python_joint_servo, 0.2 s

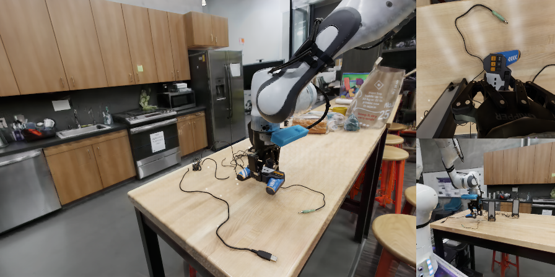R joints 3 -1 5 -139 1 140 4, 481 75 60, 0 1 -100, -7 100 1, 58. Camera 62 558 399, 80 -52 -30, -56 -82 -8
arm.servo_j([0.056, -0.009, 0.096, -2.424, 0.017, 2.438, 0.071])
arm.gripper.move(0.058)

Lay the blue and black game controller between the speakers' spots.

arm.servo_j([0.040, -0.052, 0.070, -2.477, 0.011, 2.444, -0.082])
arm.gripper.move(0.017)
